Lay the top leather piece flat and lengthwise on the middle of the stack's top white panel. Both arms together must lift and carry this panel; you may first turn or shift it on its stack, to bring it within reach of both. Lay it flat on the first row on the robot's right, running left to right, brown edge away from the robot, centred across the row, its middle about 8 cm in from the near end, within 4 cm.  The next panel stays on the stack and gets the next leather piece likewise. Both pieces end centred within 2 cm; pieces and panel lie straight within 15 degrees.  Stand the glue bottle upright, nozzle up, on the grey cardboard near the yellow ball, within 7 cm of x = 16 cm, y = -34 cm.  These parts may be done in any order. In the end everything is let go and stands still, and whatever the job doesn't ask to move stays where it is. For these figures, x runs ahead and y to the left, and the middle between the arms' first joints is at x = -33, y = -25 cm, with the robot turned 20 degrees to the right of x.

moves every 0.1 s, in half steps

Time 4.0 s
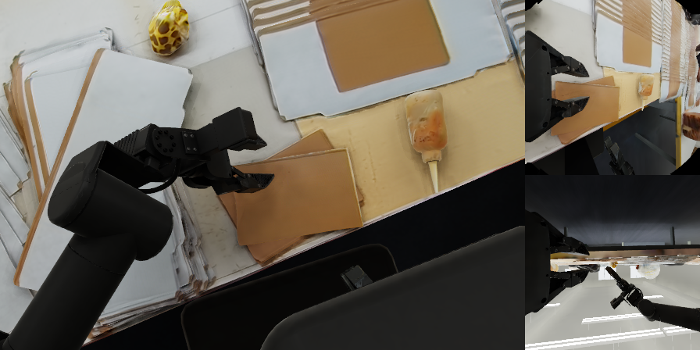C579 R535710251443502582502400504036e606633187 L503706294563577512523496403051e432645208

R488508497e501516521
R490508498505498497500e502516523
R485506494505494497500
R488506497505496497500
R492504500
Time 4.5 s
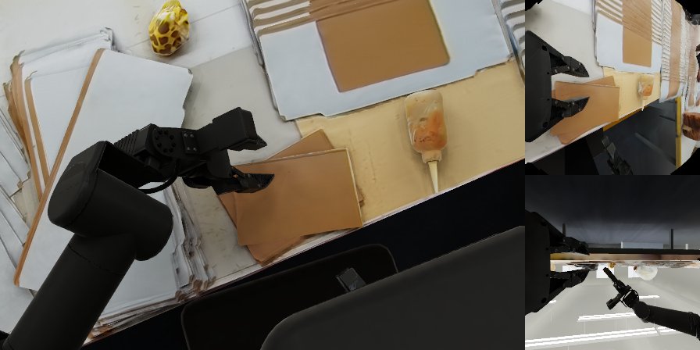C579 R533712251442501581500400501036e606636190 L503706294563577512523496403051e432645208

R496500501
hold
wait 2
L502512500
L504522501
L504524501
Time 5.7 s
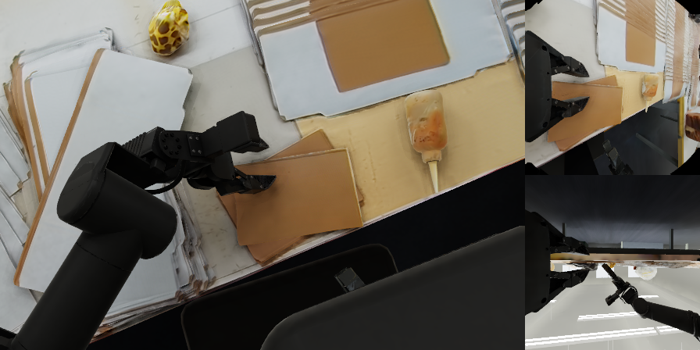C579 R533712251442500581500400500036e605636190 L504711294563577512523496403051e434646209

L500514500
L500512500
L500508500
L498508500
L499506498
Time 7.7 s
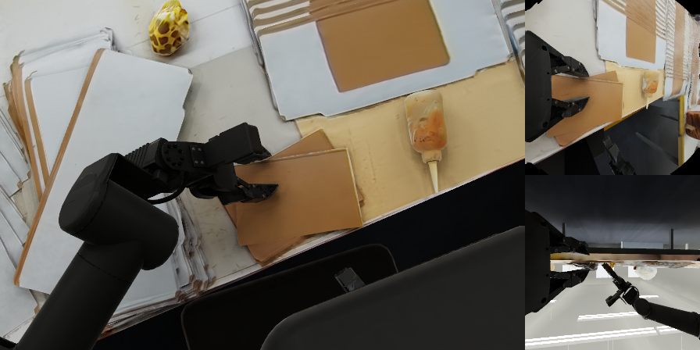C579 R533712251442500581500400500036e605636190 L505712290563576512523496403051e433646205

L500502461500488500500
L502500459500482500500
L504500458500478500500
L505500470500486498500
L506500475499488498500
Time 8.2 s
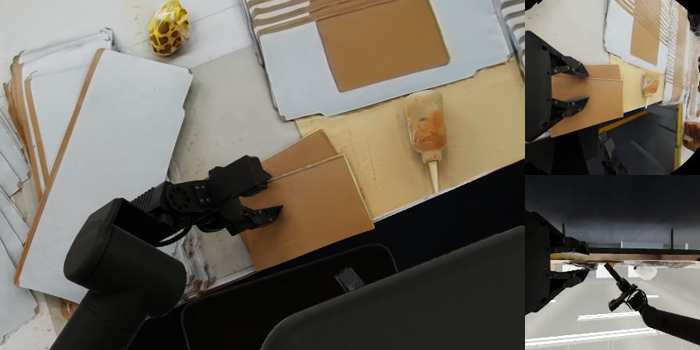C579 R533712251442500581500400500036e605636190 L506712282561576521536496407051e434645193

L501500480500486500500
L506500475500486500500
L504500484500490500500
L503500488500492500500
L501500488500492500500
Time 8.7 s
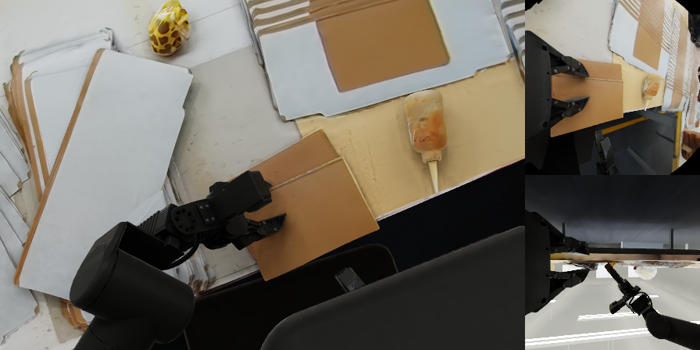C579 R533712251442500581500400500036e605636190 L507712278559576526544497410051e436645187

L503500486498492500500
L503500488498492500500
L503500488500492500500
L503500486500490500500
L502500490500494500500
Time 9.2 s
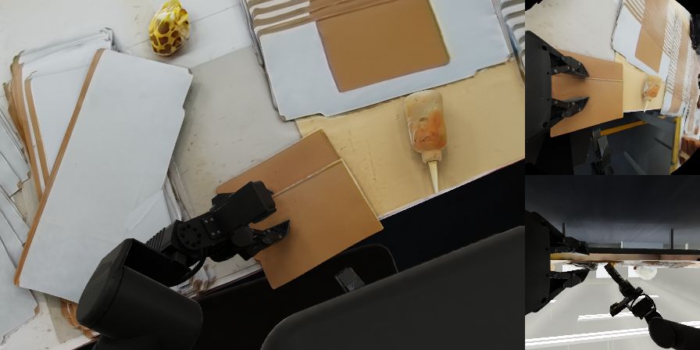C579 R533712251442500581500400500036e605636190 L508712275558576530550496414051e438645182

L499500496
hold
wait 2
R491502512 L497488505
R484504525 L493478511
R483504529500502500500 L483456504
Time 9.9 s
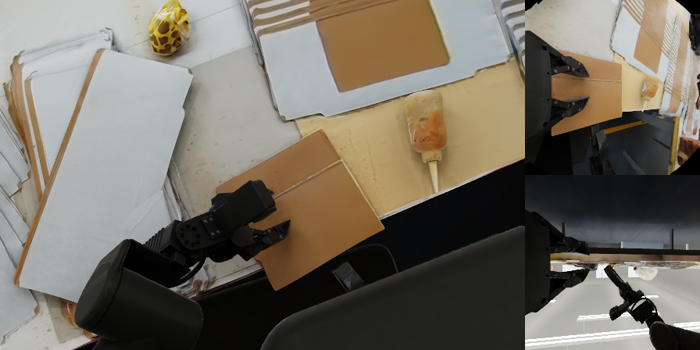C579 R531713254442500581499400500036e604637191 L508709275558576530551496414051e438645181

R486502523 L470440497501500502500
R486502521e503514521 L466432489503500503500
R492502515e507512522 L480454491
R488502514 L467474484509498506500
R488504516 L449480473514496512500
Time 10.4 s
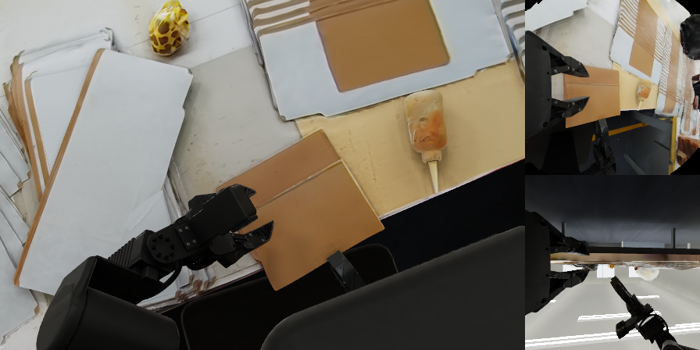C579 R528713258442500582500400500036e604640195 L499698273554577535551503414051e432639176

R488504522500502500500 L435478465515496514500
R491502512 L459486475508498508500
R497502505498502501465e504508516 L459492475510498509500
R500504500498500500465e510506517 L447488472517496513500
R496500499500498500475 L432492460518496517500
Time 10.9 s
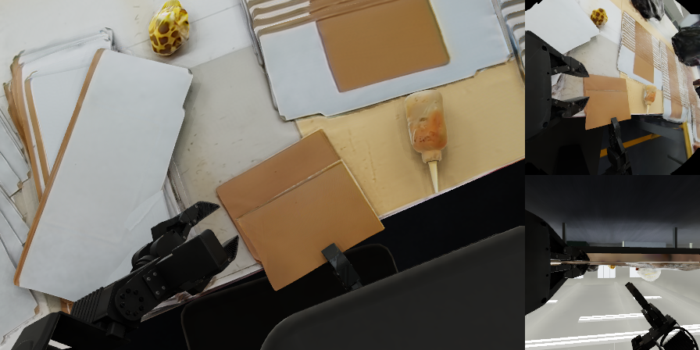C579 R527713260443500582500400500007e604641197 L487694268546576546553518417051e426627163

R498500500500500500493 L458498471510498511500
L458498469508498510500
L445490472517498513500
L432494460516496516500
Re507504512 L454502468507496512500
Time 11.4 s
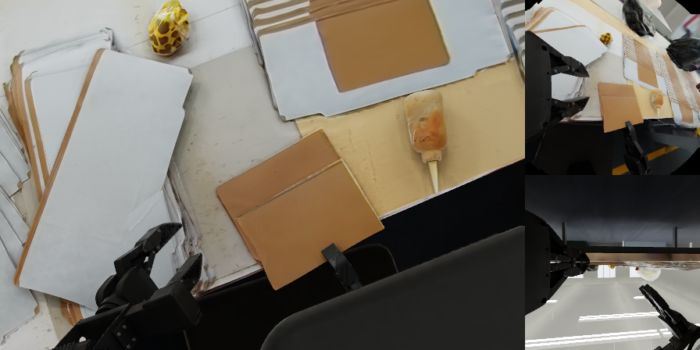C579 R527713261443500582500400500002e605641198 L473692260535574558552537423051e424608150

R500474498499498498499e537488507 L456502468510498511500
R499444498497494497499 L444494468517498513500
R500426494494494499499 L429502453515494516500
R502452492496496499499 L454504468508496510500
R485466509496492499499 L456504468510496511500
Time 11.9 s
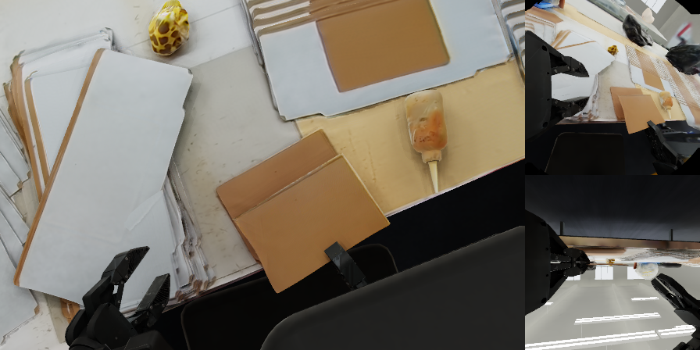C579 R527702261441503580498400502002e615636198 L462691254527570567549549428051e427596143

R469468525493488496499 L444496468517496515500
R462454536495486497499 L433504454515494516500
R475468525498490500499 L456504470508498510500
R470482528500490500499 L456504468510498511500
R456492536497486497499 L445498466517496515500
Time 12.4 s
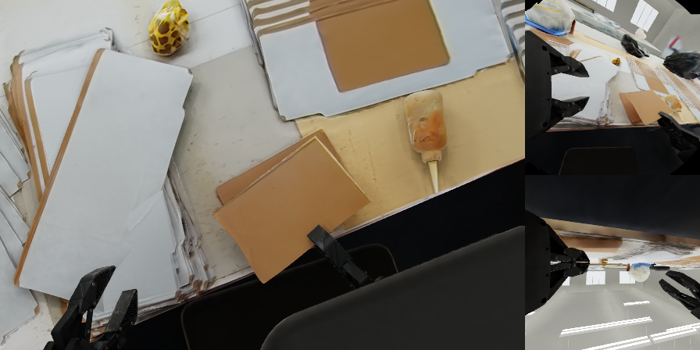C579 R518697268432510572493401507002e622635204 L448689247517560578544566439051e432589138

R446484550497484497499 L434508452516494516500
R467486535500490500499 L458506469510496509500
R462488528500490500499 L458506469510496509500
R446494526497486497499 L447498466517498515500
R435486535499484498499 L433506454516496516500
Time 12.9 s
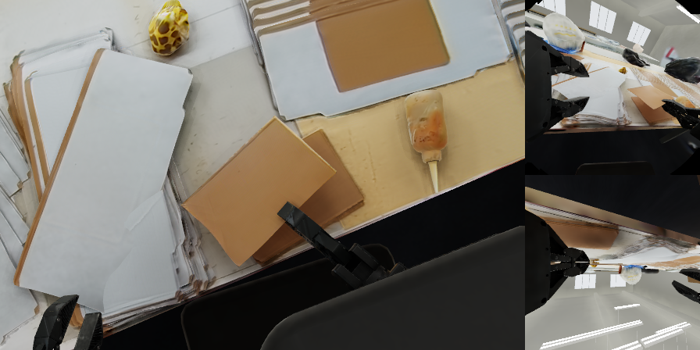C579 R506695276424515563489401509002e621639213 L436689238509550586537579451051e436587136

R459488525500490500499 L456506470510496511500
R458490520502490500499 L458504471510496511500
R441496514499484498499 L448498468517496513500
R429492521498482500499 L435506455518496517500
R455490516500490500499 L459504473512498511500
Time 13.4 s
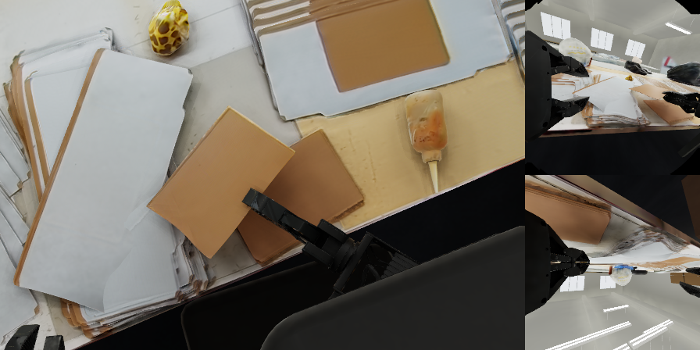C579 R493694280417516553486401508002e617643222 L423689230501539592528588463051e436591136

R453492513500490500499 L466512481510496509494
R436496507498484500499 L461512484517496513494
R424492514500484500499 L452520478519496515500
R425492512500484498499 L468536502521496516481
R424492508498482500499 L483554527521496516482
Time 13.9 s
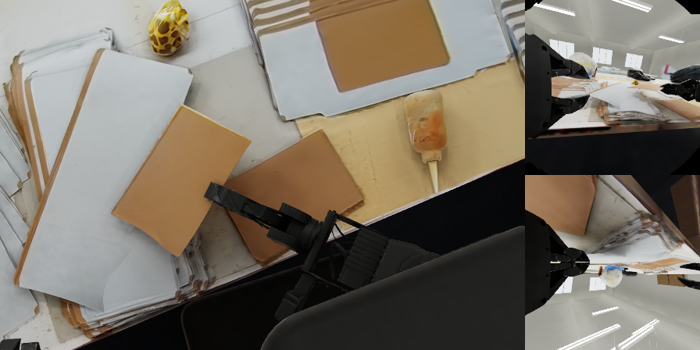C579 R479694281412519543483402507002e610648229 L414693226495525597519595476041e437600138

R425492512500482500499 L490556541521496516487
R424494514500484498499 L492534525512496509495
R424496514500484500499 L497512512
R429496511500484500499
R454498509500490500499
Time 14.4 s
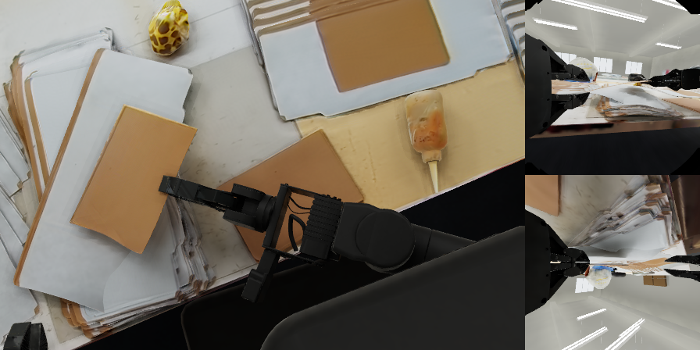C579 R460694284406520528480402505002e597652241 L413700231492516598513598485028e438613142

R465502510500492500499
R467512508498490500499
R468508513500492500499
R475504510500494500499
R478504505500494500499
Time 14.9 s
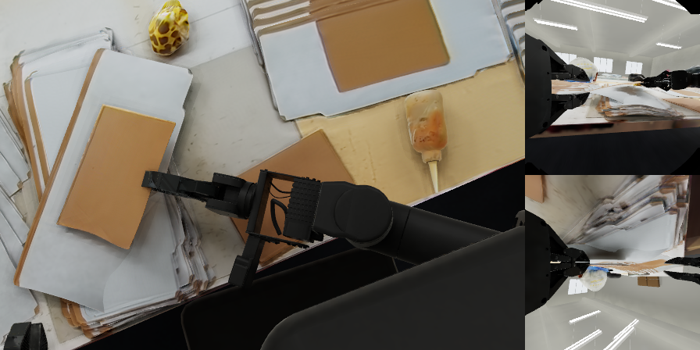C579 R453697286405522522479402505002e591653247 L413700231491516598513598485028e438613142

R480502505
R484502504500496500499
R485500500e491496527
R486500505500498502499e491494527
R487502501500496500499
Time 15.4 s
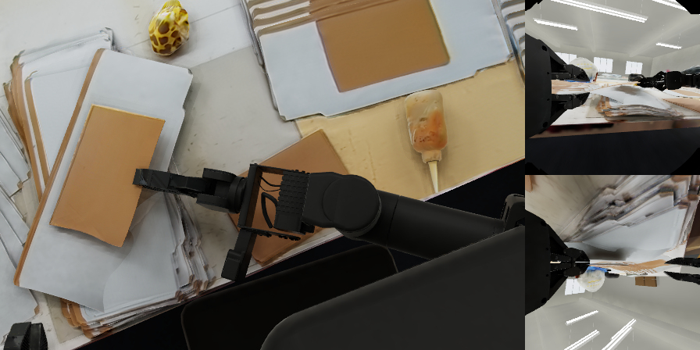C579 R449698287404522519479402504002e587652251 L413700231491516598513598485028e438613142

R491504504
R493500502
hold
hold
R499496498
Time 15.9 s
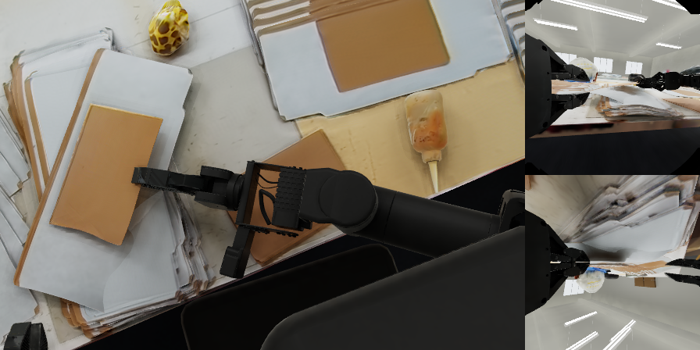C579 R449698287404522518478403504002e586652253 L413700231491516598513598485028e438613142

R499496498
hold
hold
hold
R498510500500498498499
R496520501500496494499
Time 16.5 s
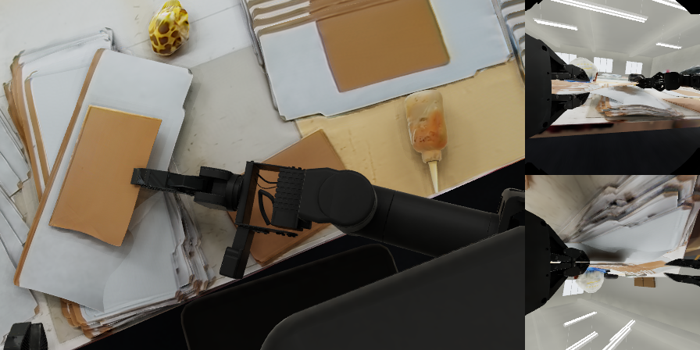C579 R448699287404523517478403504002e586652253 L413700231491516598513598485028e438613142

R498516501497496487514
R498508500496498483511
R509500496497500479516
R515492498496500474511
R525490498497500479511e527492515
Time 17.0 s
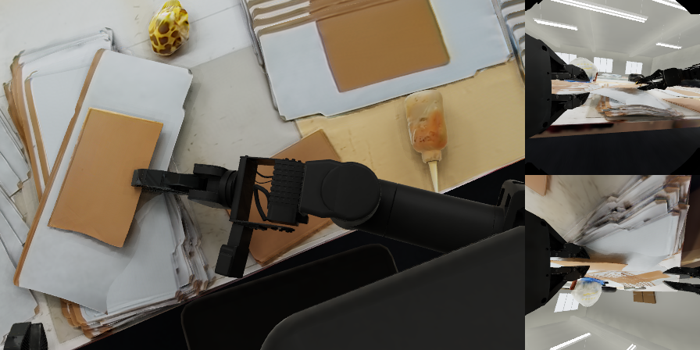C579 R450700286410541515460409507019e589651255 L413700231491516598513598485028e438613142

R529490499498500485507e530490514
R541496494500500492500
R548492491
R551500519500502500500
R543500552499504504500
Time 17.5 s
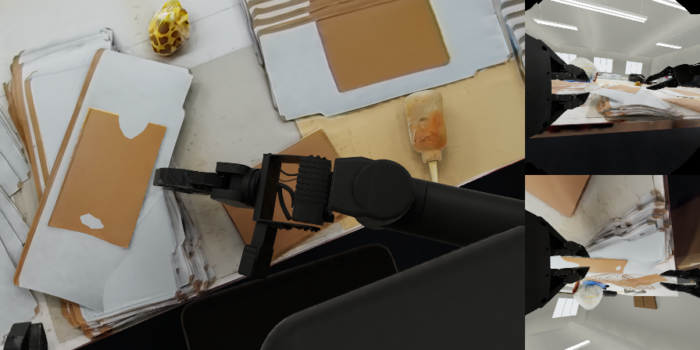C579 R459699286412545514456411508024e597649256 L413700231491516598513598485028e438613142

R533500564501506504500
R533502566501506502500
R533502566501506502500
R531500565503506503500
R527508556503506503500
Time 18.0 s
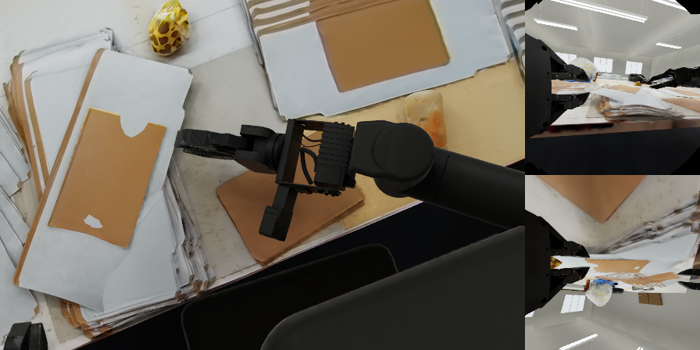C579 R467699303411541519460409509024e601646261 L413700231491516598513598485028e438613142

R523516547501506502500
R521518540
R515512531500504502500
R509514523
R505520512
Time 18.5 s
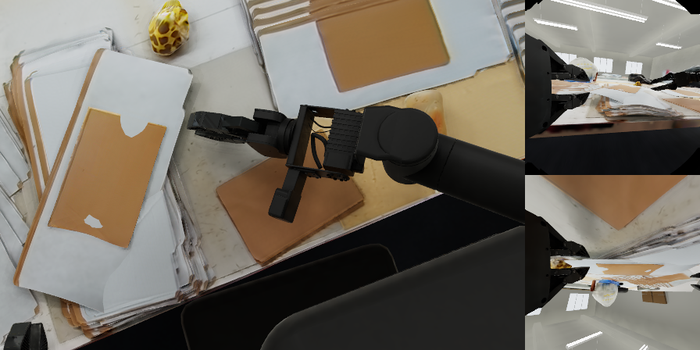C579 R471702310411539522462408510024e601645262 L413700231491516598513598485028e438613142

R502518509501502502500
R499514504
R500516500
R500514502
R501514502
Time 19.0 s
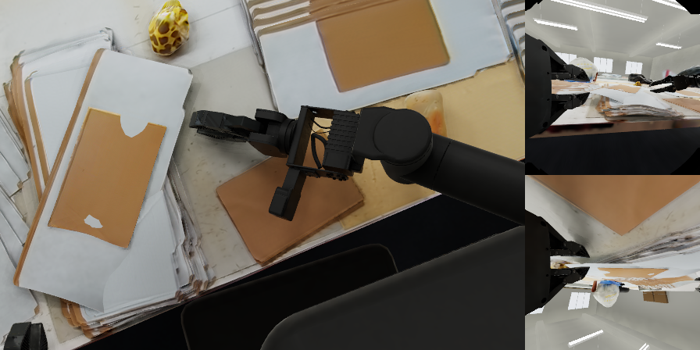C579 R471706312410538524464407510024e599646262 L413700231491516598513598485028e438613142

R500512502
R500508500
hold
hold
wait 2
R483502504
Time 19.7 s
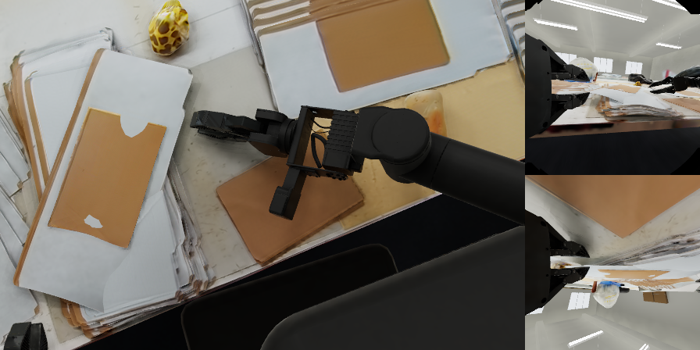C579 R471707312410538523463407510024e597646263 L413700231491516598513598485028e438613142

R465500508
R456498510
R458500510500502502500
R460496511502502507500
R460492511503500511500
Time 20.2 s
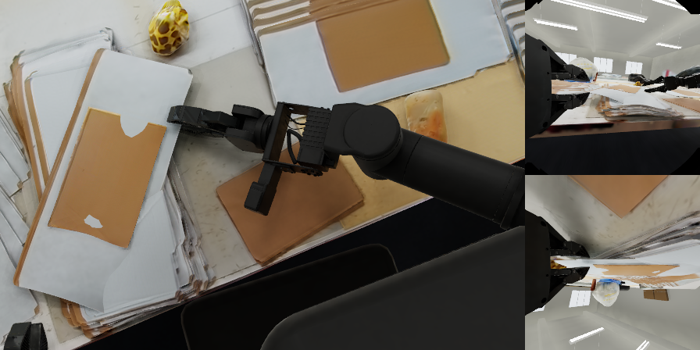C579 R461706314409534524467406509024e589647264 L413700231491516598513598485028e438613142

R480496507503500511477
R500500502503500513477
R507506498500500506484
R505510497
R503494497500500508500
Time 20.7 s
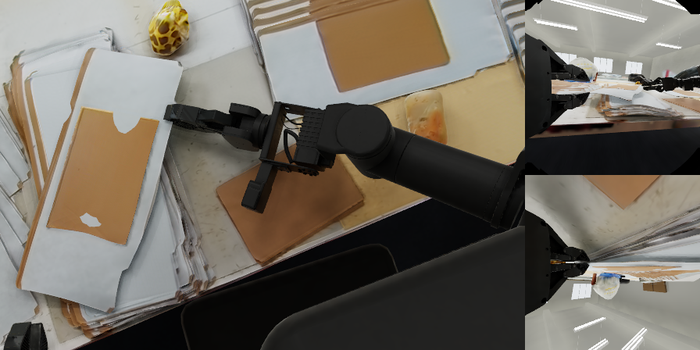C579 R459705315407527525474404507005e586647265 L413700231491516598513598485028e438613142

R501478496501502519500
R508486484500514515497
R514494468500526508500
R515504456497530503500
R515508458498532501500e513520425
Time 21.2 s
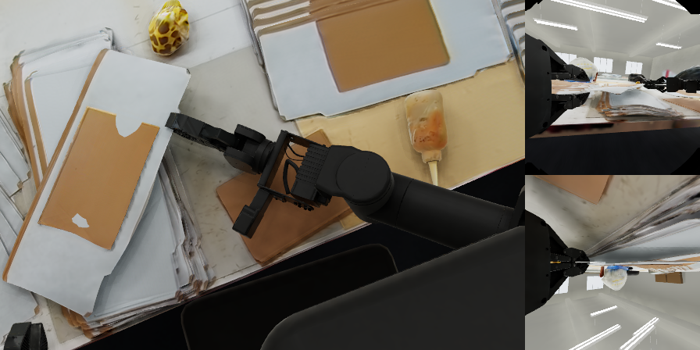C579 R461701311409516539486401507002e589651254 L413700231491516598513598485028e438613142

R508506475498520500499
R503506470498516500499
R505504479500520498499
R503506470498520500499
R503506480496512499499
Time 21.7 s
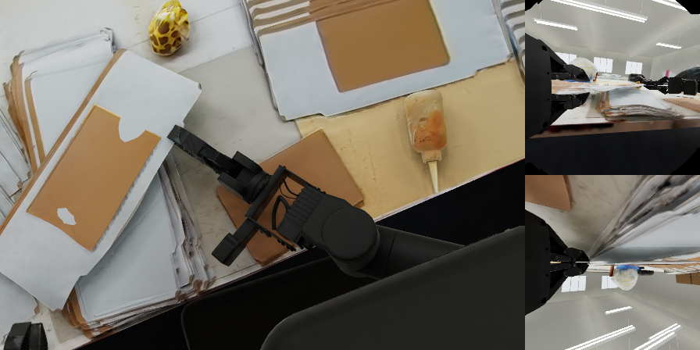C579 R463701306419516556488401510002e587654242 L413700231491516598513598485028e438613142

R504508484498510500499e495502488
R503506488500512498499e490502489
R498506483500512498499
R500506484499512498499
R502508484499512498499
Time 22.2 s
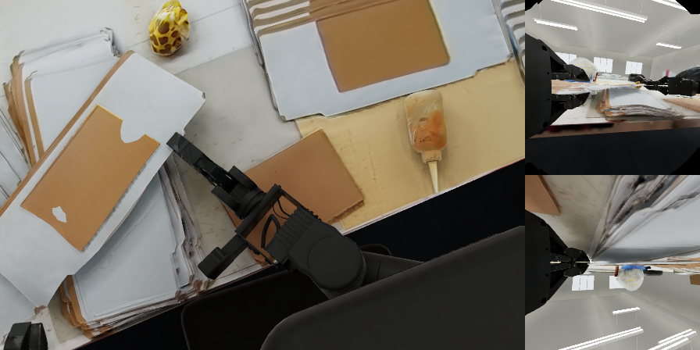C579 R463701304425515564488401510002e584655238 L413700231491516598513598485028e438613142

R503508488499508498499
R504508493
R505508497e502500509
R505508497e502500509
R502506499
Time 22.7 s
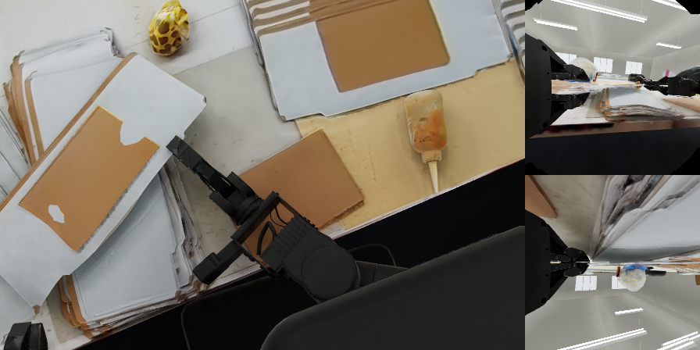C579 R463701302427516566488401511002e583655237 L413700231491516598513598485028e438613142

R502506499
R502508499
R502506499
R502506499
R502504500
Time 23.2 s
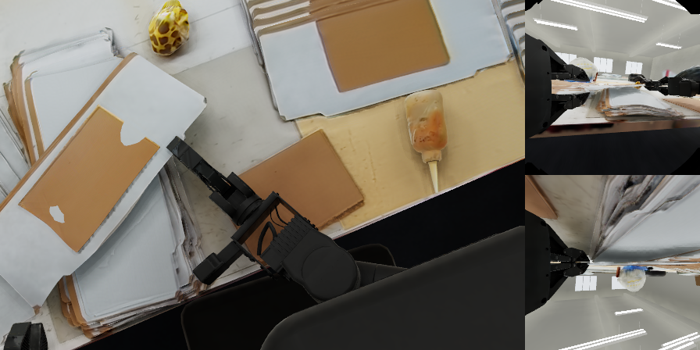C579 R463701302427516566488401511002e583655237 L413700231491516598513598485028e438613142

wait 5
L502502517
L501506535500496500500
L503504546500494500500
L505502545500494498500
L503502544502494499500
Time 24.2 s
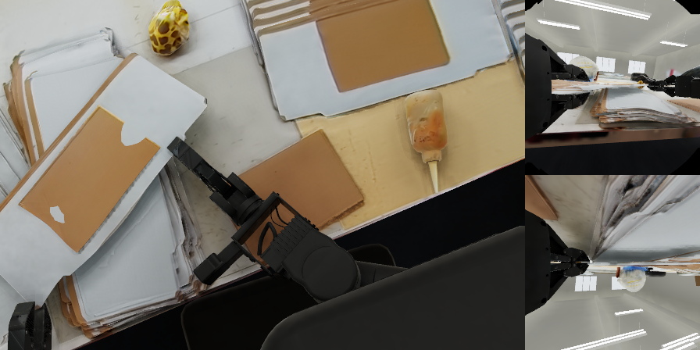C579 R463701302427517566488401511002e583655237 L413702239488516598513598485028e440616143

Re502498517 L503504544502494500500
Re502498517 L503502530500496500472
R498494500 L503498511500500500472
R498494500 L502500500500500500480
hold
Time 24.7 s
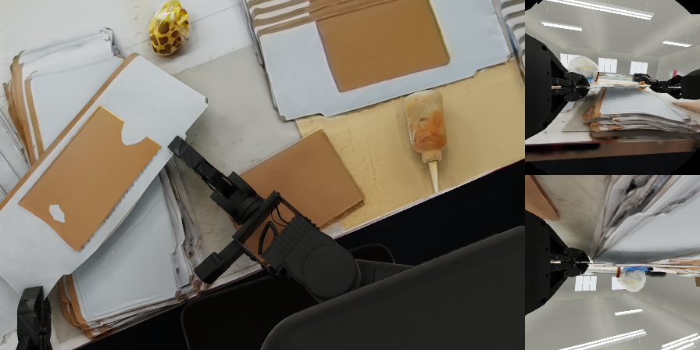C579 R463701302427517566487401511003e583655239 L413702244485516598513598486004e442618144

hold
hold
hold
hold
R513466489 L515466491
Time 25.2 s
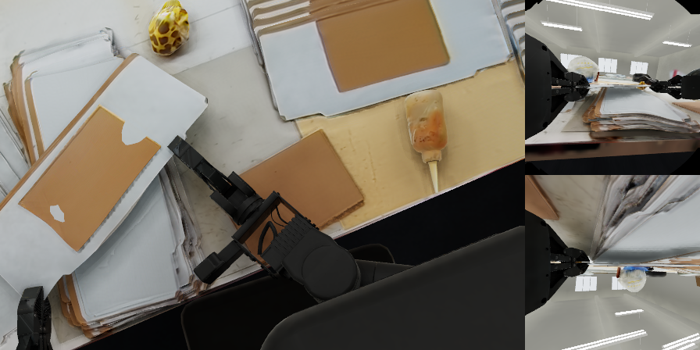C579 R463701302427517566488401511002e583655239 L413702244485516598513598486003e442618144

R526432480501500502499 L527432482
R550422482501504504499 L546424491502504500498
R568428492501506504499 L556434506502508500498
R575454506501508502499 L558460525500510500498
R570474516501510502499 L553482536500512500498
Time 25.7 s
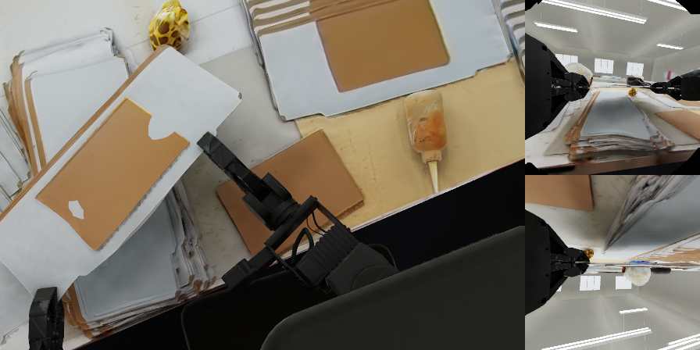C579 R479688301431517570488401512003e600652236 L426687245490515598512598486002e445607137

R569484521501510502499 L551492542500512500498
R542488515501506502499 L532494529500506500498
R541488516504508501499 L532496531500506500498
R556490522501510502499 L542500539500510500498
R570490526501512502499 L552500548502512500498
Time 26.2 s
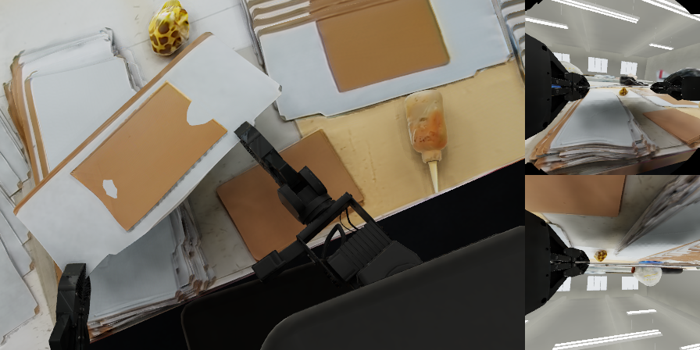C579 R491687305435517575489401513003e608649235 L435687253497516599511598485002e445609138

R541490516502506500499 L532498531502508500498
R541490518502506500499 L533498531500508500498
R556492522501510502499 L543498542500510500498
R569490528503512503499 L553498550500512500498
R569490528504512501499 L553498550500512500498
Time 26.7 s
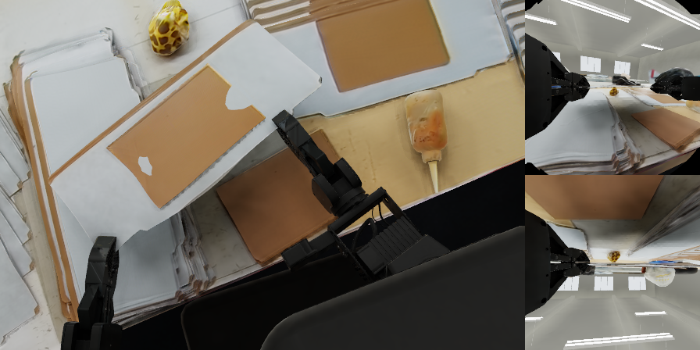C579 R508688310442517580490401514003e616645233 L446687264505516599510598484002e444615141

R569488528504512501499 L553498550502512500498
R567488527502512500499 L553498550502512500498
R567490527502512500499 L553498550500512500498
R569488528503512503499 L555496553500512500498
R567488527503510503499 L553498550500512500498
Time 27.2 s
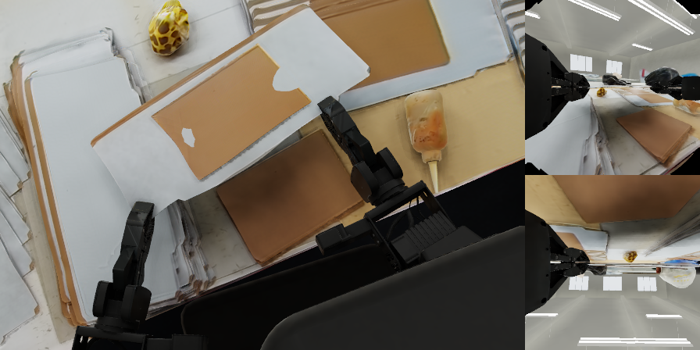C579 R525688316451517585492401515003e624640232 L460687276515516598508598483002e444623147

R565488527504510501499 L553498552502512500498
R567488527504512501499 L555498553502512500498
R567490527502512500499 L555498553500512498498
R565490527502510500499 L555498551500512498498
R565488527504510501499 L555498553502512500498
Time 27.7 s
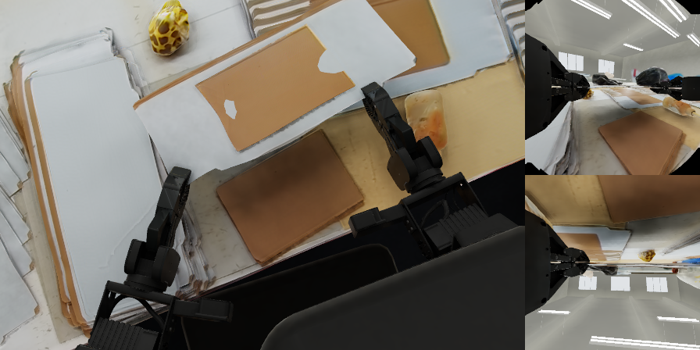C579 R542687322459517590494401516003e631634231 L473686289525515596506598483002e444633155

R567488527504512501499 L557500553500512500498
R565490527504512501499 L555500553500512500498
R563488528504512501499 L555498553502512500498
R563488528502510499499 L555498553500512500498
R541488518502506499499 L535498533500508500498
